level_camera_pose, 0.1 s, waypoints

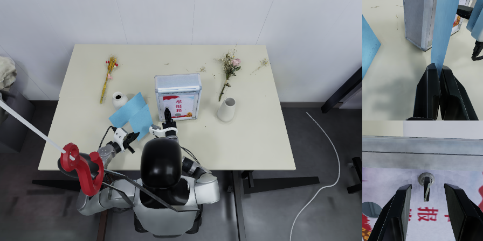R -52 884 513, -16 1 99, -2 -100 1, 31. L -186 916 421, 66 25 70, 74 -4 -68, 2. Camera 1019, 1 88 47, 100 -1 0
R487721378484501599498400501031 L454729355566525570574496432002

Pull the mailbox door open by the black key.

R487721379484502599499400502032 L454729355567525570573496432000
